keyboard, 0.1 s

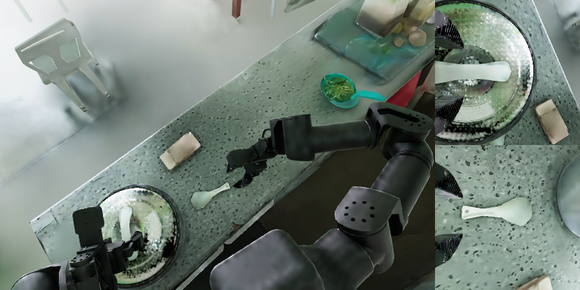R 59 946 247, -45 87 -21, -39 2 92, 49. L -255 756 25, -8 94 34, 97 0 23, 65. Camera 1010, 0 93 37, 100 0 0

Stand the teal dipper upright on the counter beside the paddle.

R> d19 r6 w17 i1 e1 l1 L> d2 r14 s5 x1
